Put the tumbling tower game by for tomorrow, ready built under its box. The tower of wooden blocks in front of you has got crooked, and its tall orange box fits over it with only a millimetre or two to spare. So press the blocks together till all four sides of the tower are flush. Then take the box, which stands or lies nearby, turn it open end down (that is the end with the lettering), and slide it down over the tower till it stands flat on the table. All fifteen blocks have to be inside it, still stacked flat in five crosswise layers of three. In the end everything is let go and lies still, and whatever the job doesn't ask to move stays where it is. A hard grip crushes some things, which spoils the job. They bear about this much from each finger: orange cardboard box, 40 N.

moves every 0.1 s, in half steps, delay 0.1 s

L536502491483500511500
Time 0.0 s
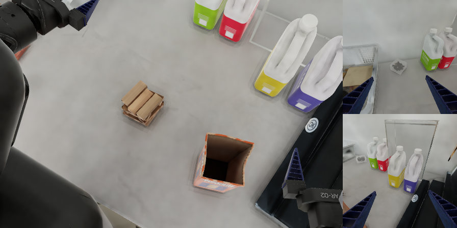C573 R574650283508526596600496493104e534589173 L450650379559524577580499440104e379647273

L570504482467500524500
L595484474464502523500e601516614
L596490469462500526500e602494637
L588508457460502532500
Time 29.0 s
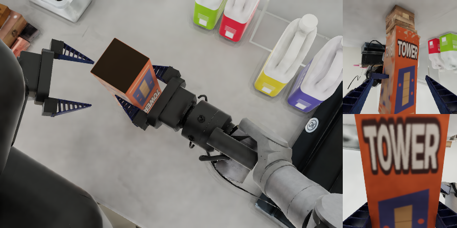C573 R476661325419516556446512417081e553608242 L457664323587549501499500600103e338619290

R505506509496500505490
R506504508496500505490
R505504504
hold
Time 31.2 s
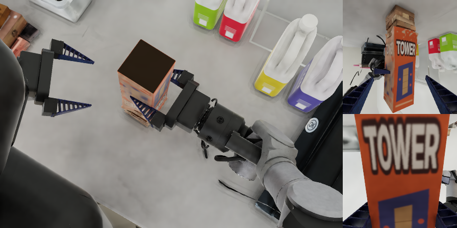C573 R483664325415504553447501415081e547615247 L457664323587549501499500600103e338619290

R489498505
R492500506
R492504506498500496490
R496504505
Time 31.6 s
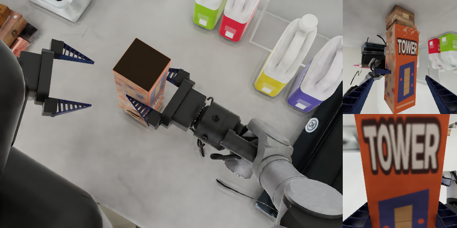C573 R481665326415505553447501415081e547616247 L457664323587549501499500600103e338619290

R496502502498500496490
R495508503
R495506503498498496490
R496504502
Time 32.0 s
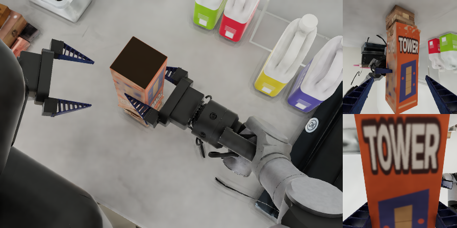C573 R480666327415508552447501415081e547615248 L457664323587549501499500600103e338619290

hold
hold
hold
R506500481500504500490
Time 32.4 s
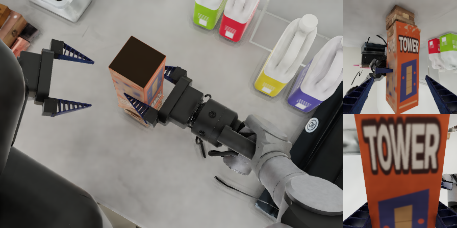C573 R479665327415508552448501415081e548615247 L457664323587549501499500600103e338619290

R509500466500506500490
R506504468506504499490
R497504477515502499490
R496506479517502498490
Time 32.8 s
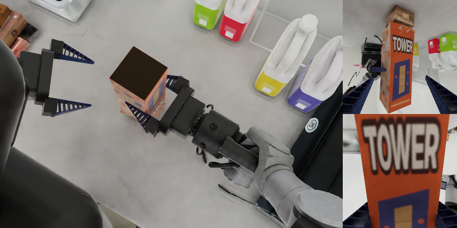C573 R481666321417506555445507416081e549615243 L457664323587549501499500600103e338619290

R494508480516502496490
R488504495510500497490
R482502509
R479500515497500495490
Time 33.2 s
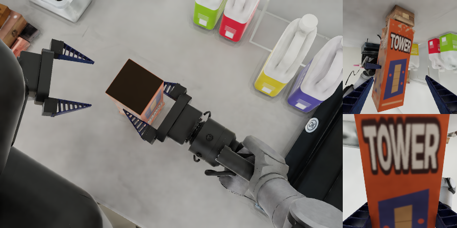C573 R478667319417503555445513417081e548617241 L457664323587549501499500600103e338619290

R481502516493502490490
R480500515492502488490
R480502513489500488490
R492498511495500494490
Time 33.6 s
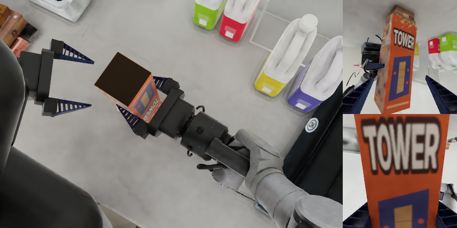C573 R474669322418515556445512417081e549615242 L457664323587549501499500600103e338619290

R504494512
R511498512
R509498513
R506500508
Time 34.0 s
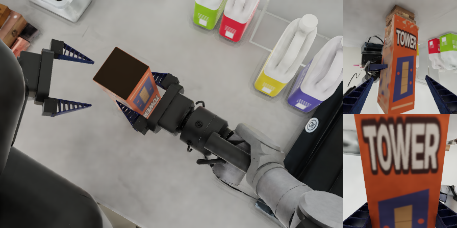C573 R475668324418515556445513417081e550613243 L457664323587549501499500600103e338619290

R504502507498500501490
R504504507496500502490
R504504507
R504506507496500502490
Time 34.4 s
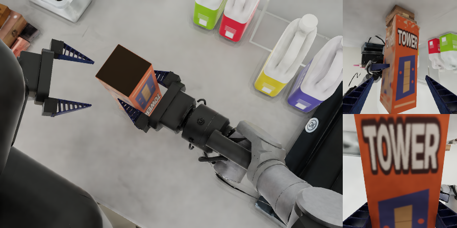C573 R476669325418515556446511417081e549614245 L457664323587549501499500600103e338619290

R505506509
R504504507498500501490
R502502504
hold
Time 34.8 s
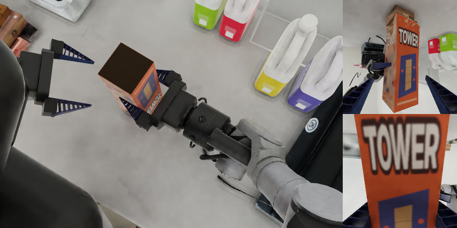C573 R477670326418516555446509417081e549614245 L457664323587549501499500600103e338619290

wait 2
R502500483500498500490
R504498464501496502490
R509504464505498506490
R511508474511498508490
